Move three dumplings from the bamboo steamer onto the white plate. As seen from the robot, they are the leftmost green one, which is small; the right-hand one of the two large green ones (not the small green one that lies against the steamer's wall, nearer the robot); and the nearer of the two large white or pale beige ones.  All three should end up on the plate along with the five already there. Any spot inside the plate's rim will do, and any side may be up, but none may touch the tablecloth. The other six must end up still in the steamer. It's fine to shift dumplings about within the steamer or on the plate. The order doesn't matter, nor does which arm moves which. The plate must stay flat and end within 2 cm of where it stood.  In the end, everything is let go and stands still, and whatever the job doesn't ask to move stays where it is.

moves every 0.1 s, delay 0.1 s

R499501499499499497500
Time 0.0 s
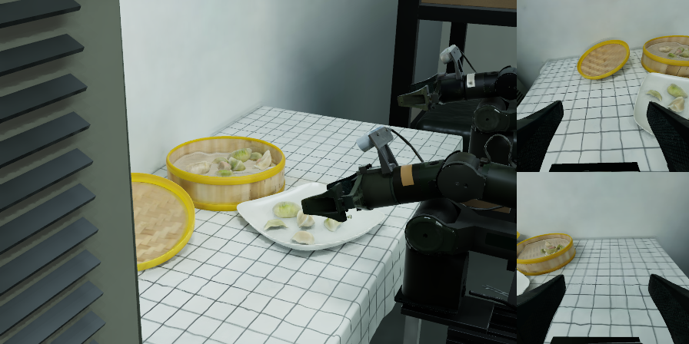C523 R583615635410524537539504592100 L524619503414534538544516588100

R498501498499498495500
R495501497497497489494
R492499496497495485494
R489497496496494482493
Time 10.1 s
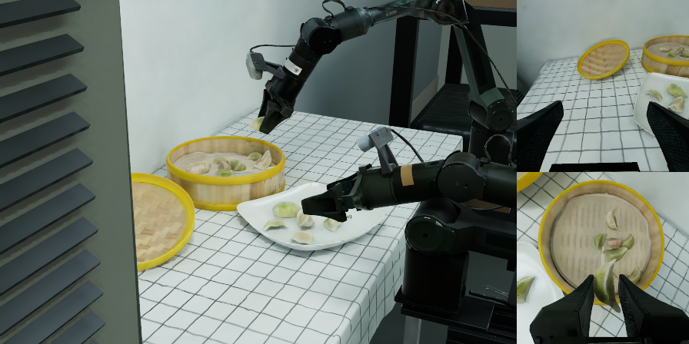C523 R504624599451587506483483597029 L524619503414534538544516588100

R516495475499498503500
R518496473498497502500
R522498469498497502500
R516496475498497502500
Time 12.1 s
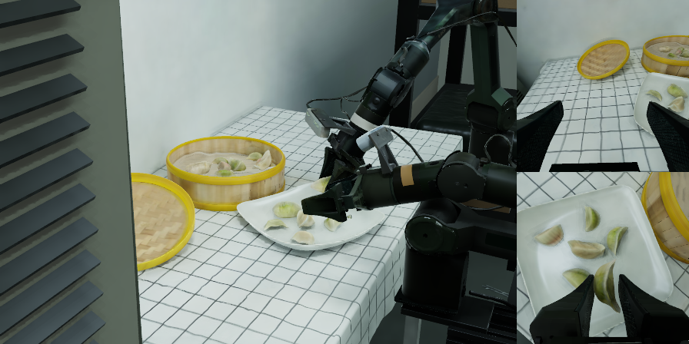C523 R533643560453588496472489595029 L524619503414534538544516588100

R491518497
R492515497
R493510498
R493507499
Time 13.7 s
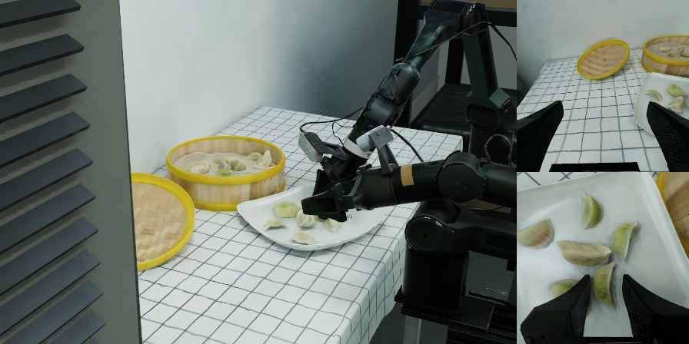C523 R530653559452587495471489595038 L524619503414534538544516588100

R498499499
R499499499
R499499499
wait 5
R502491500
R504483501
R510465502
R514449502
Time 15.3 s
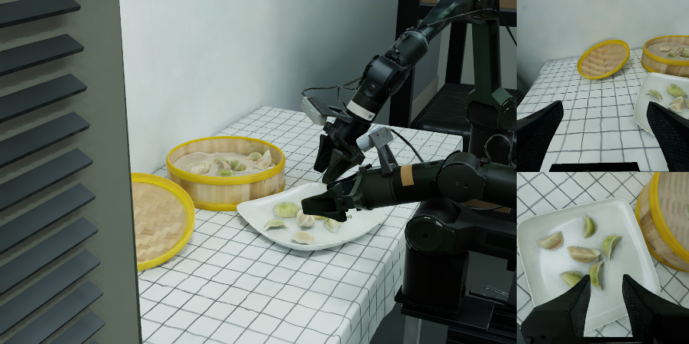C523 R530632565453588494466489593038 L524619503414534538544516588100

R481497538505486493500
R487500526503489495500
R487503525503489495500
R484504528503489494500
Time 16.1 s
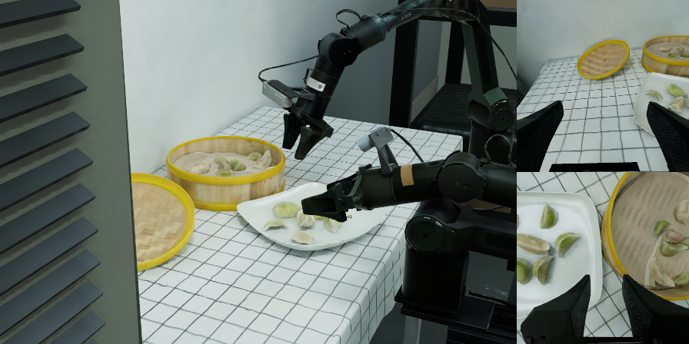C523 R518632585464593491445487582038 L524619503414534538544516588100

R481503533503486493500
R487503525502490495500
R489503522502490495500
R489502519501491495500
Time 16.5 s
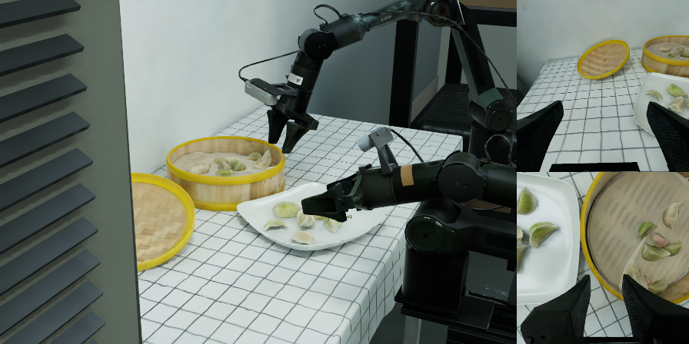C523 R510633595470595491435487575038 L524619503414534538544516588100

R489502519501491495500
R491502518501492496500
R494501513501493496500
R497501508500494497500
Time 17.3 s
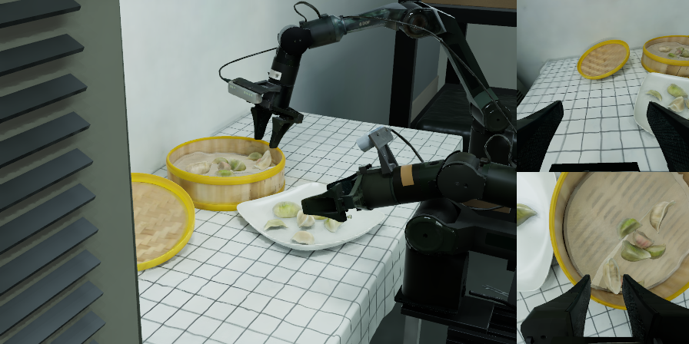C523 R504634605477597490426489566038 L524619503414534538544516588100

R499501505500496498500
R499500504500497498500
R500500502499498498500
R502500500
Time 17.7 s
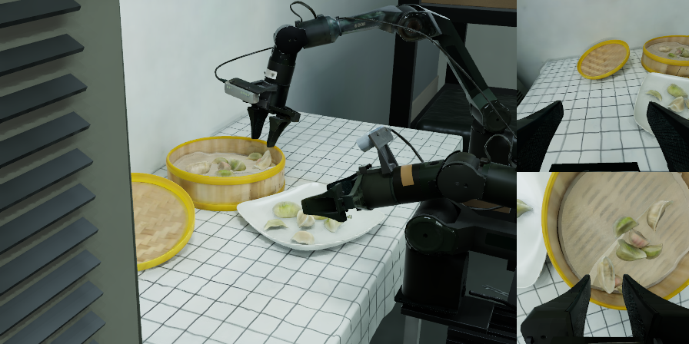C523 R503634606478597490424489564038 L524619503414534538544516588100

R503500499
R503500498
R503499498
R503499498
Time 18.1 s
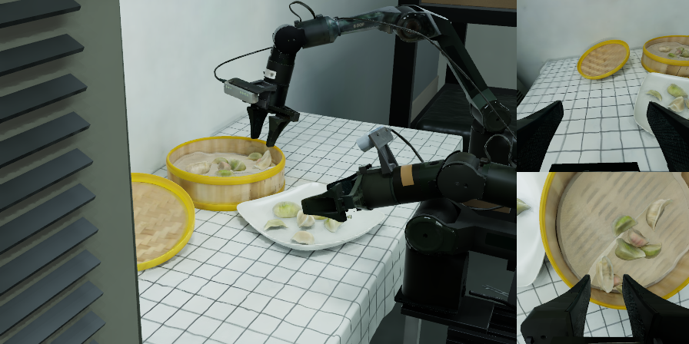C523 R503634607478597490424489564038 L524619503414534538544516588100

R502500498
hold
hold
hold
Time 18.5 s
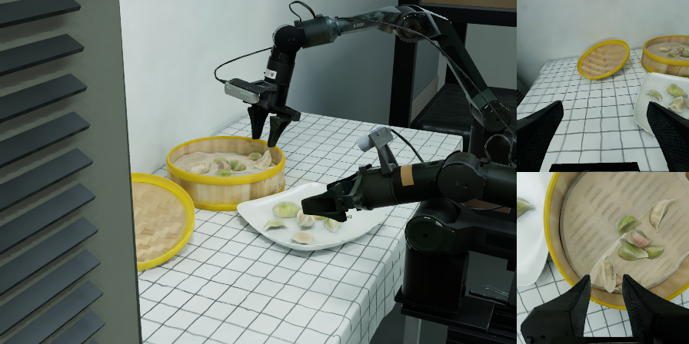C523 R503634606479597489423491564038 L524619503414534538544516588100

hold
R499507502
R498514503500502500500
R497523504
R497529503500503500500
R497528502
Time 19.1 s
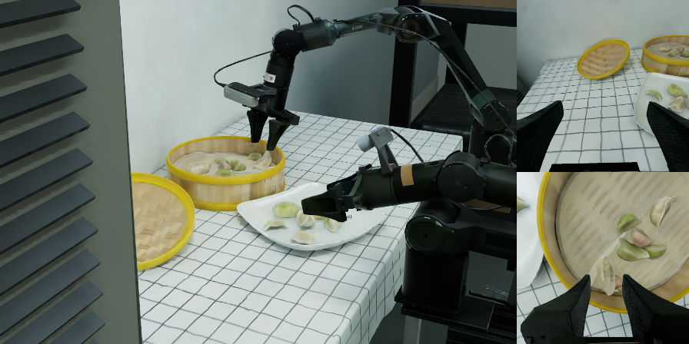C523 R503638607479597489424491564038 L524619503414534538544516588100

R497524501
R497520501
R498517500
R499514500
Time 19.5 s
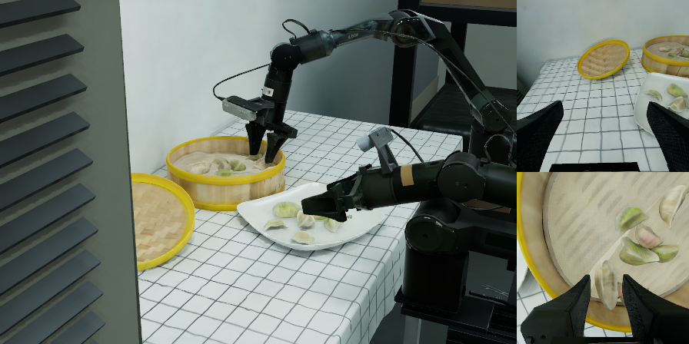C523 R502645607479597490425491565038 L524619503414534538544516588100

R499513500
R499512500
R499513499
R500513499
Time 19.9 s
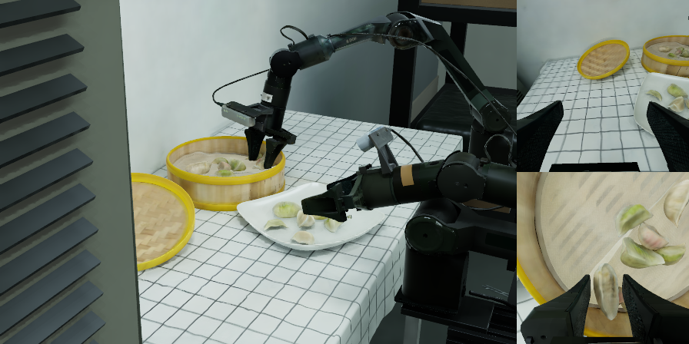C523 R501648607479597490425491565038 L524619503414534538544516588100

R500511499
R500508499
R502507499
R502506499
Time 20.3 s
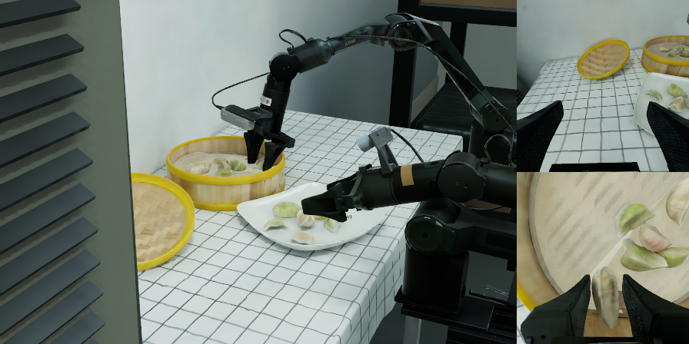C523 R501649607478597490425490566038 L524619503414534538544516588100

R502506499
R502505499500501499495
R503505499500501499495
R503504499500500499492
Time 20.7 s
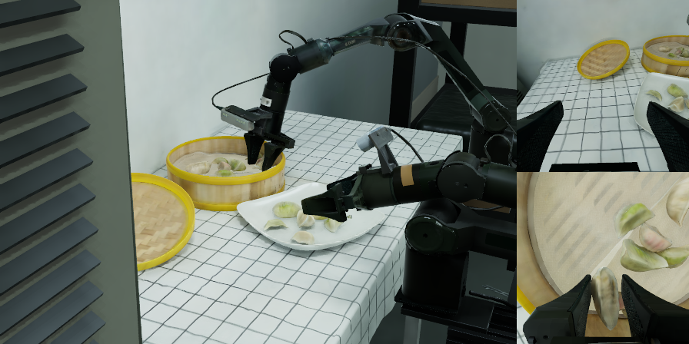C523 R501650607478597490425490566034 L524619503414534538544516588100

R502503500500500499492
R502502500500500499492
R502502500500500499492
R502502500500500499495
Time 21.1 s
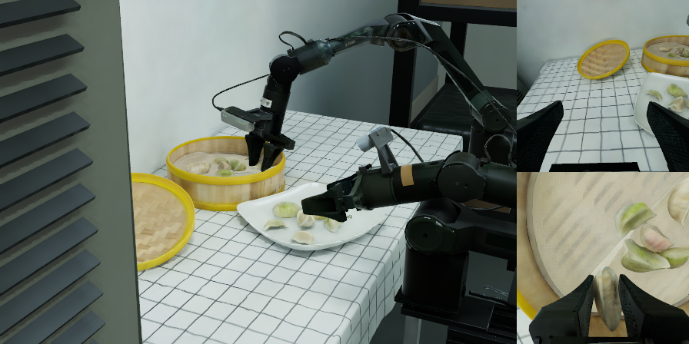C523 R501650607478597489425490566029 L524619503414534538544516588100

R502501500500500499506
R502501500
R502501500
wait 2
R500493500500500502500
R498485499500500503500
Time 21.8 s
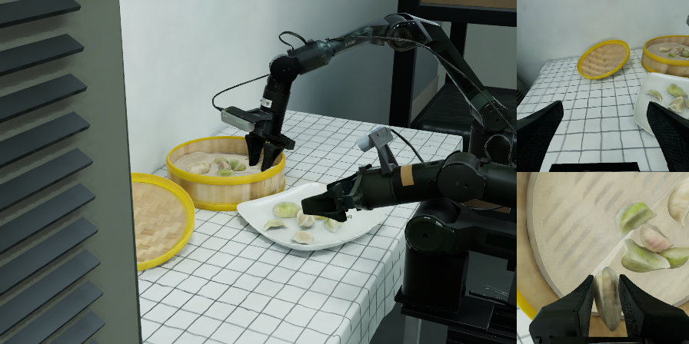C523 R501650607478597489425490566029 L524619503414534538544516588100

R495468499500500507500
R492451498499500511500
R487434498499500515500
R483425498499500518500
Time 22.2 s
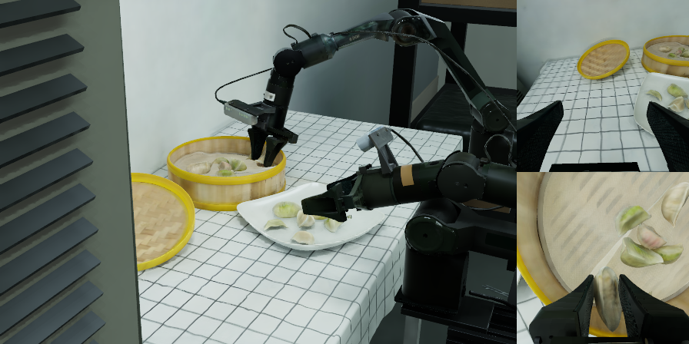C523 R502644607475596489426488566029 L524619503414534538544516588100

R491428488499500516500
R500431479499500514500
R511453471499500508500
R519476467499500503500
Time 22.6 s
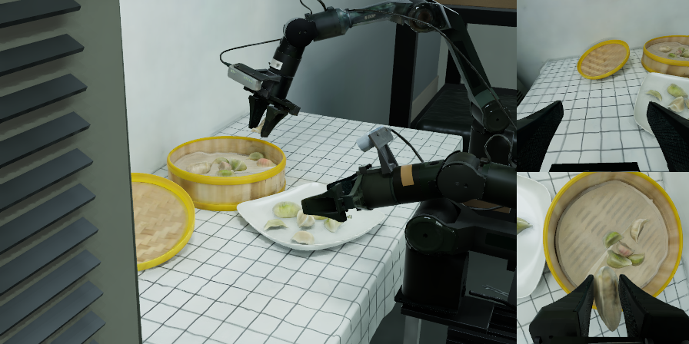C523 R501626603463592488428480566029 L524619503414534538544516588100

R524494468500501499500
R524501470500501497500
R522500470500501498500
R521498470500501499500
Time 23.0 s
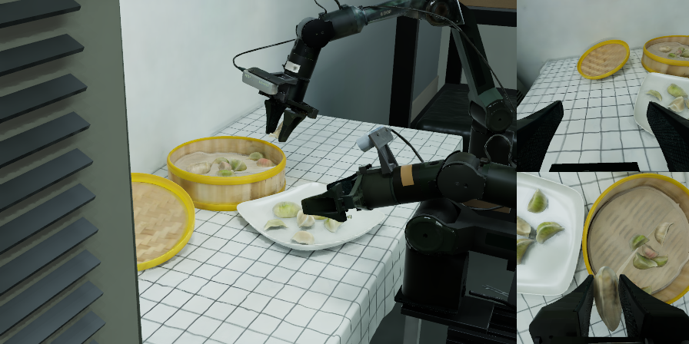C523 R511627593469594488426485566029 L524619503414534538544516588100

R512494480
R512495479500500501500
R514498476500500500500
R518501473500501499500
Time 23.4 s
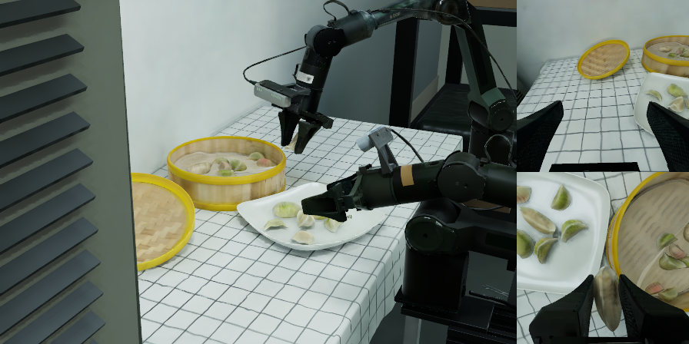C523 R518631585475596489426488566029 L524619503414534538544516588100

R516508472499500499500
R513515474499501500500
R506513479499500501500
R498520485
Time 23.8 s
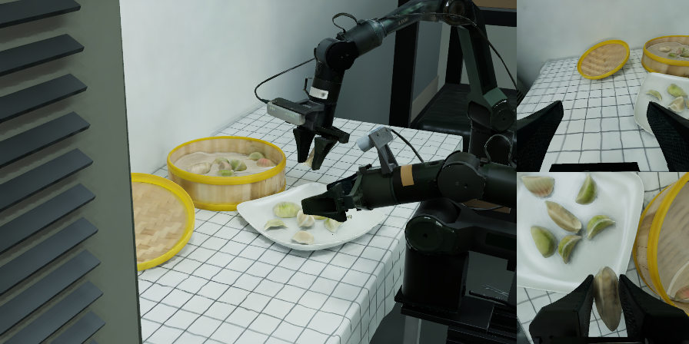C523 R527637576482598490425493565029 L524619503414534538544516588100

R493523489499500503500
R490519493499501504500
R489516494499501505500
R488512495499500505500
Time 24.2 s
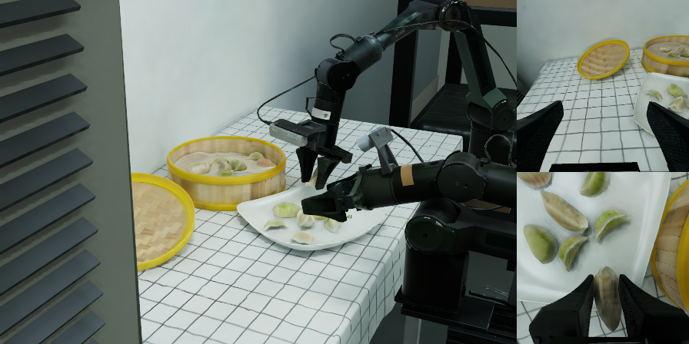C523 R528647574483598490425494566029 L524619503414534538544516588100

R487511495499500505500
R488509496499500505500
R488504496499500505500
R489502496499499505500
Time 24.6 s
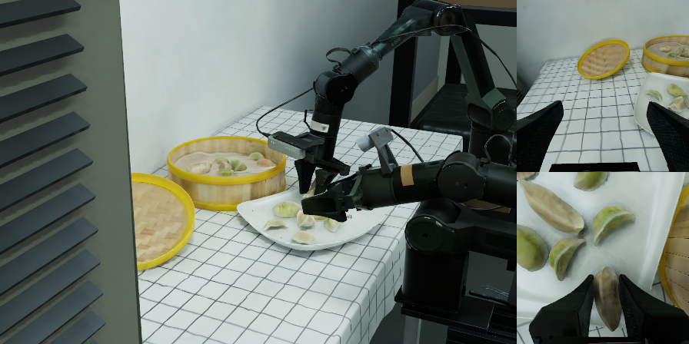C523 R527652574483598490426494567029 L524619503414534538544516588100

R489500496498499505500
R489501496498499505500
R489501496499500505500
R489502495499499504500
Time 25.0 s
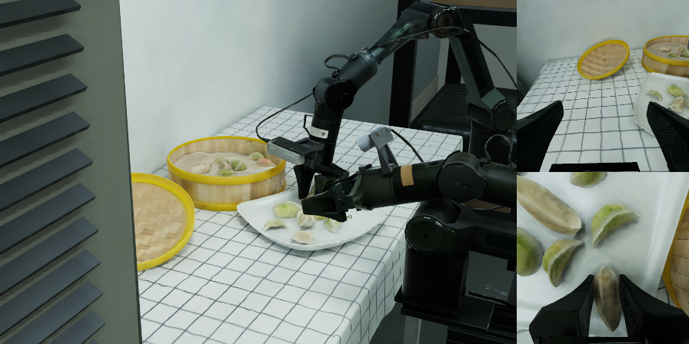C523 R527655574483598490426493567029 L524619503414534538544516588100

R490499495499500504500
R490497496499499504500
R490497496499500504500
R490497496499499504514
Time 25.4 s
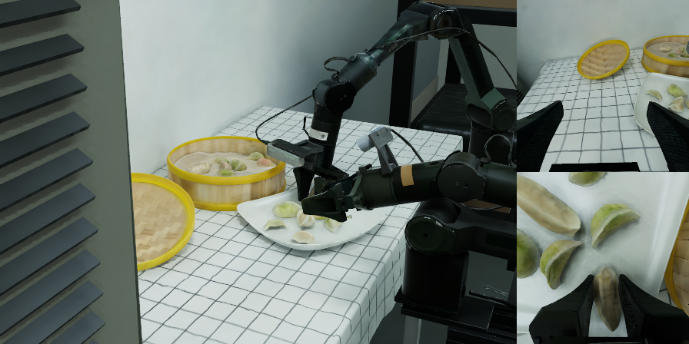C523 R527656574483598490426493567029 L524619503414534538544516588100

R490497496499499504509
R490497496499499504500
R492498497499500504500
R492498497499500503500
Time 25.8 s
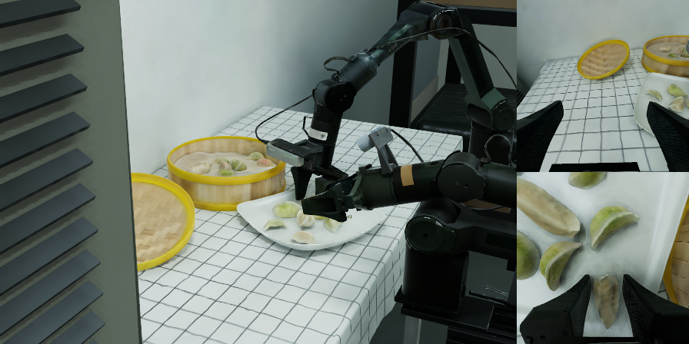C523 R526656573481598490426493566038 L524619503414534538544516588100

R494498498
R495498498
R496499499
R497499499
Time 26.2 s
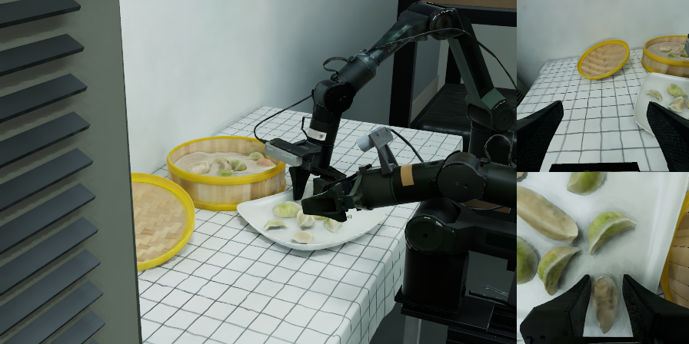C523 R525656573480597489426492567038 L524619503414534538544516588100

hold
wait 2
R501491501
R502482501
R505464502
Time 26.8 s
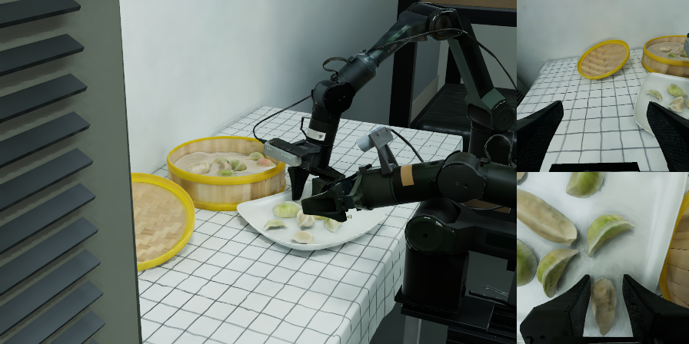C523 R525655573480597489426492566038 L524619503414534538544516588100

R507445503
R503433506499503501500
R499430510498506502500
R490447515497513503500
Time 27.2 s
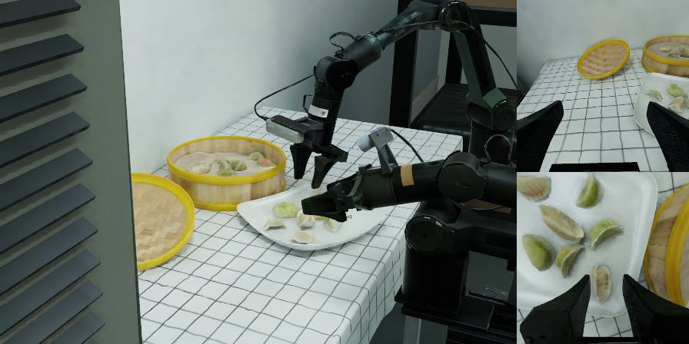C523 R525638573479597489426491567038 L524619503414534538544516588100

R481465520496519504500
R474483523495523505500
R470493524495524505500
R468499523495524505500
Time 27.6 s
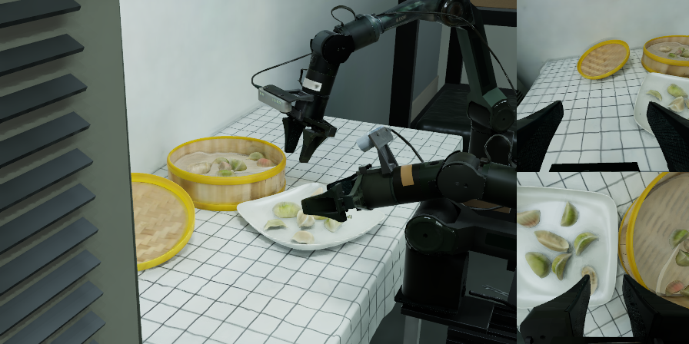C523 R519631578473596490440491580038 L524619503414534538544516588100

R466501522495524506500
R466500522495524507500
R465499522494524507500
R465499522494524507500
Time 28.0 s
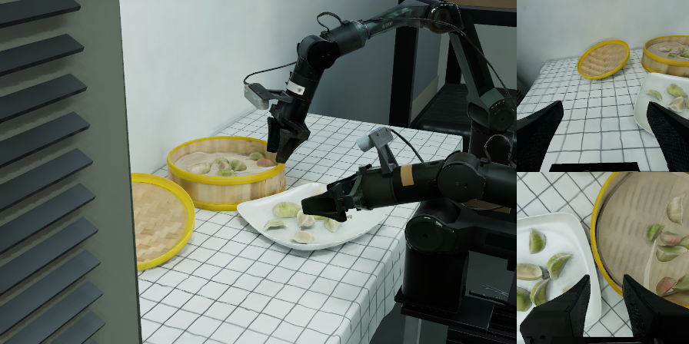C523 R507634585465593495466492594038 L524619503414534538544516588100

R465499522494524507500
R467499522495524507500
R470498520496521507500
R477496517496517506500
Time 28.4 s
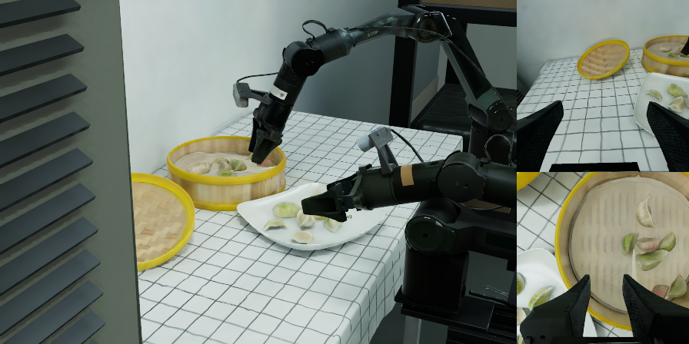C523 R497636590459591499488495599038 L524619503414534538544516588100

R480495515497514505500
R483495513497512504500
R485494512498511504500
R489495511498509503500
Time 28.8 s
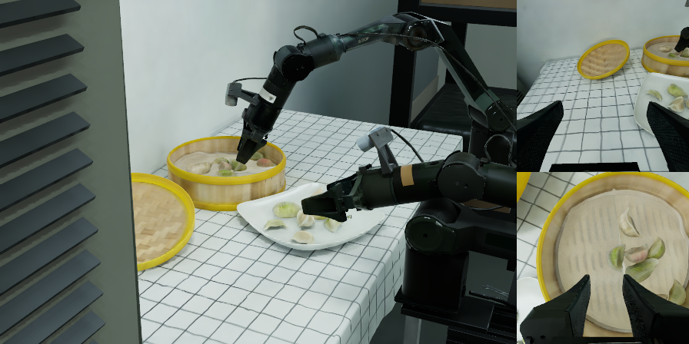C523 R491638593455589503503498600038 L524619503414534538544516588100

R491495510498508502500
R494494508499506501500
R494494509499506501500
R494494509499506501500
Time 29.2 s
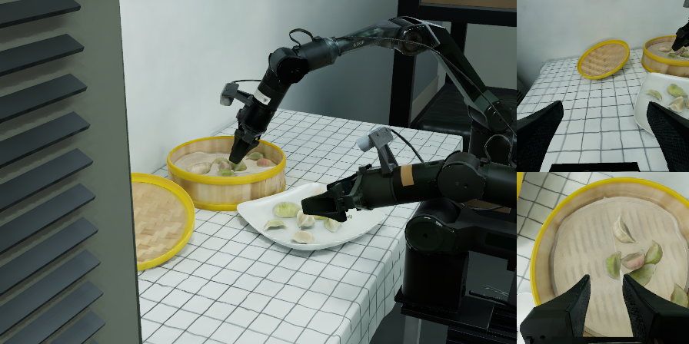C523 R488638595453588505510500600038 L524619503414534538544516588100

R494495510499507502500
R496494509499506501500
R498494507500504501500
R499493506
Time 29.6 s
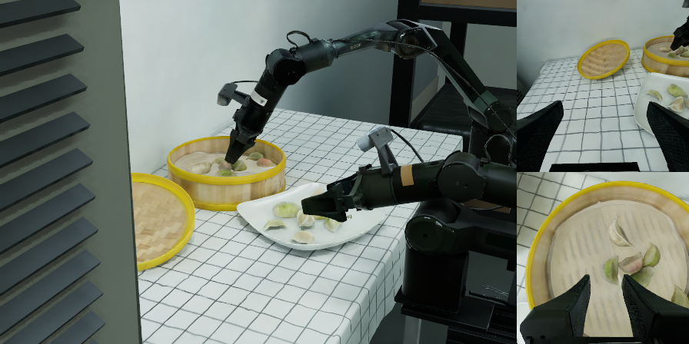C523 R486639596453588507515500599038 L524619503414534538544516588100

R500493506
R500493505
R500493505
R500493504
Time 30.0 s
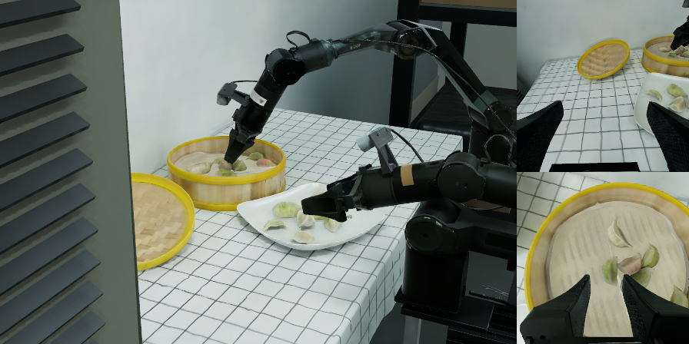C523 R486638596453588507516500599038 L524619503414534538544516588100

R501494503
R500495502
R500495500
R500497500
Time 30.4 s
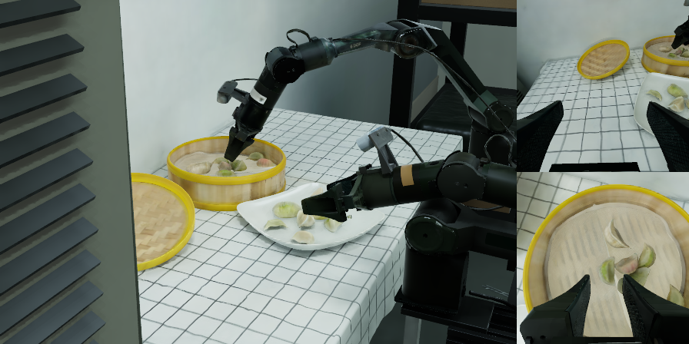C523 R486638597453588508516500599038 L524619503414534538544516588100

hold
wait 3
R498507500
R496514500500499500500
R494523501
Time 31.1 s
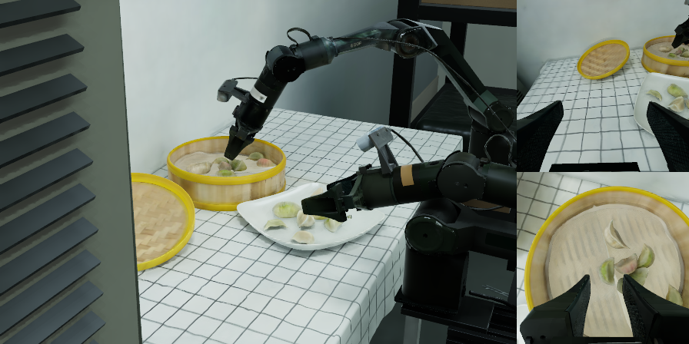C523 R486637597452588508516500599038 L524619503414534538544516588100

R492530501500498500500
R494530501
R495528501
R496524500
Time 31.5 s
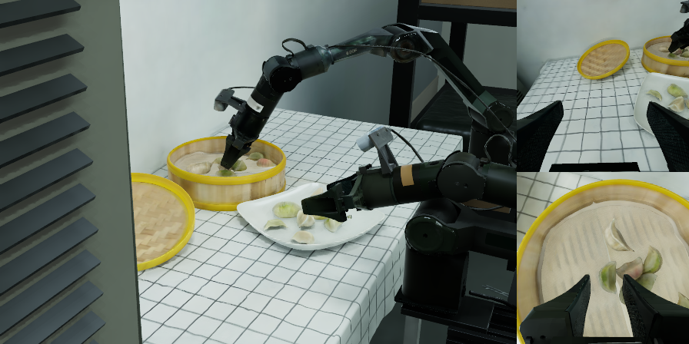C523 R483644598451587507516501599038 L524619503414534538544516588100

R497522500
R497519500
R497517500
R497516500
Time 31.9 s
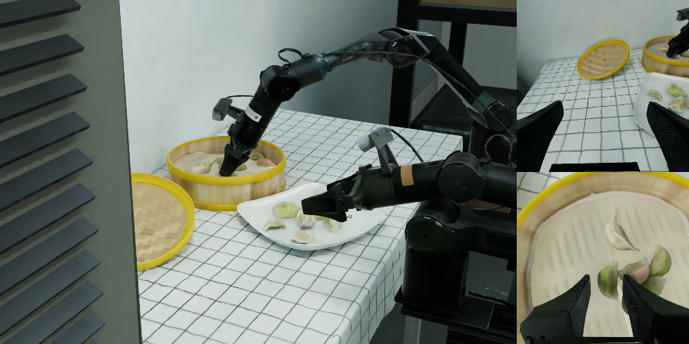C523 R483648598452588507515500599038 L524619503414534538544516588100

R496515500
R497516501
R498515501
R499513501
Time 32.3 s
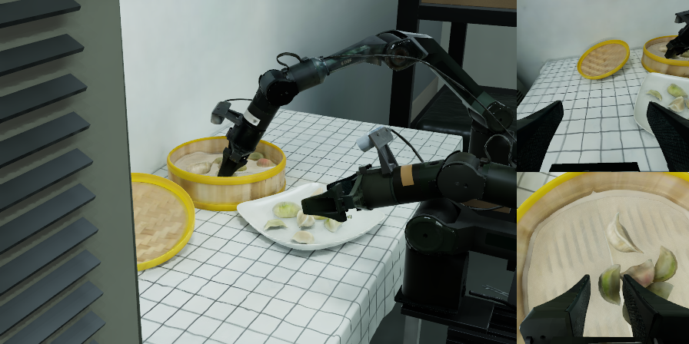C523 R482650597451587507515501599038 L524619503414534538544516588100

R500512502
R500512501
R500512501
R500511501500500498495
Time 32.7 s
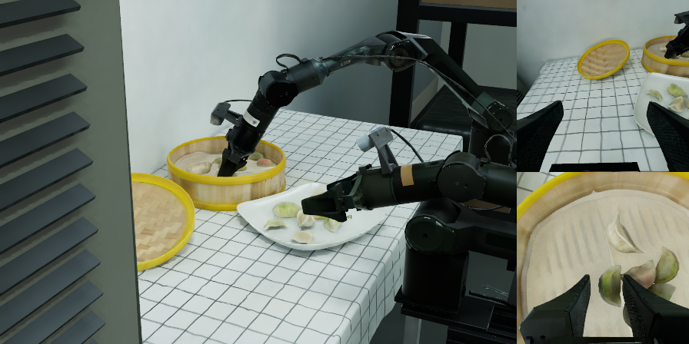C523 R481650597451587507515501599038 L524619503414534538544516588100

R501510502500500498495
R502510501500500498492
R503508500500500498492
R503508499499500498492
